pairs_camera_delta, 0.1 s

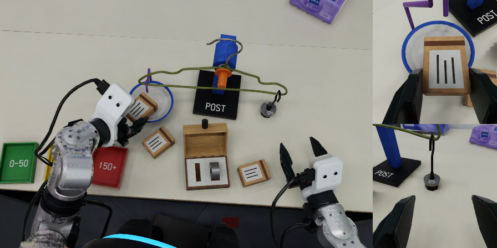R 224 43 671, -20 -82 54, 98 -19 8, 58. L -102 -22 679, 51 -33 80, 75 62 -22, 42. Camera 712, 0 -35 -94

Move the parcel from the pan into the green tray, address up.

R: position x=+0 y=+0 z=+0 rotation rx=+0.1 ry=-0.1 rz=-0.1 grip=+1 | L: position x=-17 y=+23 z=-11 rotation rx=+0.2 ry=-0.1 rz=-0.4 grip=-4
